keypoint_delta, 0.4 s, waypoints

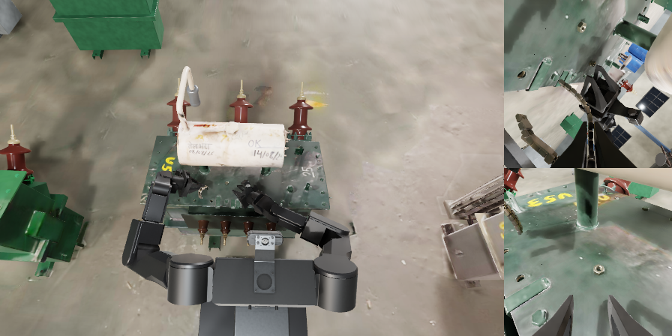R -45 1202 530, -72 38 59, 65 7 75, 30. L -197 1138 516, 87 48 9, 35 -74 57, 6. Camera 1251, 2 88 47, 100 -2 0

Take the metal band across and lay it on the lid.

R460504546514535493524535496 L460471500453566511445555526
